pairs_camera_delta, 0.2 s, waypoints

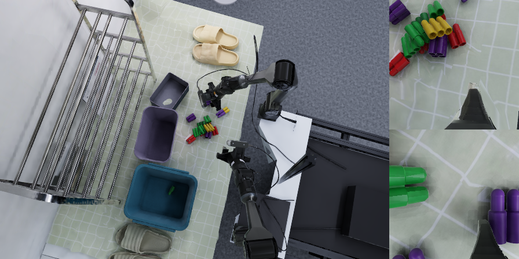R 75 -146 1370, -28 17 94, -30 -95 8, 41. L 153 89 1197, -12 -38 92, 98 13 18, 44. Camera 1309, 0 -26 -97

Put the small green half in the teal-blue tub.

R: position x=+0 y=+0 z=-2 rotation rx=-0.1 ry=+0.3 rz=-0.2 grip=+16 | L: rotation rx=+0.0 ry=+0.0 rz=-0.4 grip=+1
